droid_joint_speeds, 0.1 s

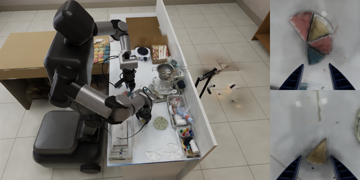R joints -73 -39 89 -76 102 -61 94, 378 -147 17, -1 -1 -100, 80 -60 0, 55. L joints -67 48 -85 -109 -117 -71 -24, 289 114 58, 0 1 -100, -55 84 0, 47. Camera 312 -739 1142, 2 62 -79, 100 -2 0

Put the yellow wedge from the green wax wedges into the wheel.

[0.00, 0.00, 0.00, 0.00, 0.00, 0.00, 0.00, 0.51, 0.02, 0.03, -0.01, -0.04, -0.01, 0.00, -0.03, 0.54]
